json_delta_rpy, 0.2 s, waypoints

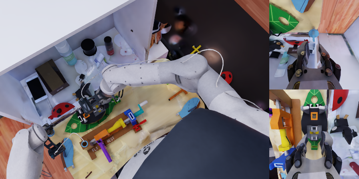R 439 48 92, 2 50 -87, 100 -3 0, 42. L 472 317 85, 27 1 -96, -5 100 0, 30. Camera 131 39 1150, 25 -17 -95, -57 -82 0

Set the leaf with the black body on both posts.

{"right": {"position": {"x": 0.1, "y": -0.1, "z": -0.1}}, "left": {"position": {"x": 0.3, "y": -1.1, "z": -0.4}, "rotation": {"roll": -0.5, "pitch": 0.0, "yaw": 0.8}, "grip": 0.25}}
